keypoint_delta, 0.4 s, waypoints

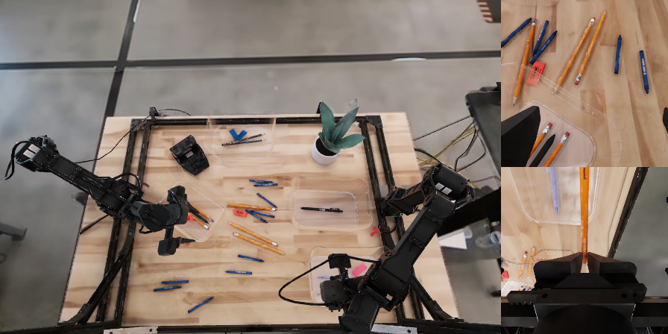R 203 913 34, -39 92 -5, 6 -2 -100, 7. L -179 856 211, 69 73 -5, -5 -3 -100, 79. Camera 1033, -2 91 42, 100 2 0

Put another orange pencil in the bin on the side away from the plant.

R515571524500500506496501520 L500500500500499495501500504
